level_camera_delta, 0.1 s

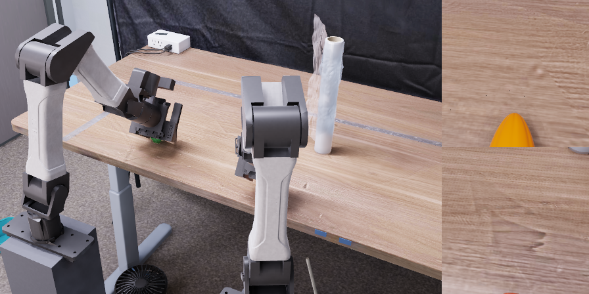R 105 769 1081, 28 65 71, 93 1 -38, 74. L -160 781 1297, 30 61 73, 92 1 -39, 74. Camera 796, 0 53 85, 100 0 0

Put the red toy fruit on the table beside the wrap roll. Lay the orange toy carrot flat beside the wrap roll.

R506500512501500499500 L505492514503498498499
